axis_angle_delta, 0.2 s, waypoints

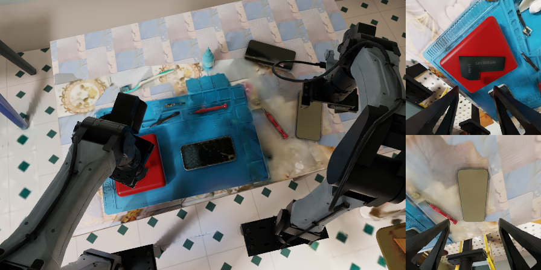R 285 -383 83, -1 1 -100, -37 -93 0, 86. L 226 109 96, 2 -1 -100, 81 -59 2, 60. Camera 48 -16 798, 30 -6 -95, -21 -98 0

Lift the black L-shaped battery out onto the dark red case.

right position: 0.0 0.0 0.0; gripper: 8.6
left position: -0.9 0.4 2.6; rotation: 0.37 0.93 -0.01 1.5; gripper: 6.1
